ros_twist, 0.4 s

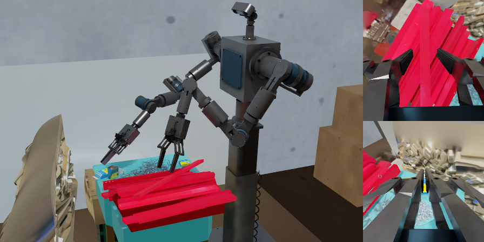R 747 5 79, 76 31 -58, 37 -93 0, 4. L 548 342 169, 38 23 -90, 51 -86 0, 58. Camera 982 1739 908, -32 -88 -34, -94 34 0

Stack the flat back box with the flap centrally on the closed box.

right_twist: {linear: {x: -0.003, y: -0.004, z: -0.010}, angular: {x: 0.02, y: -0.02, z: -0.04}}
right_gripper: {position: 0.005}
left_twist: {linear: {x: 0.000, y: 0.000, z: 0.000}, angular: {x: 0.00, y: 0.00, z: 0.00}}
left_gripper: {position: 0.060}
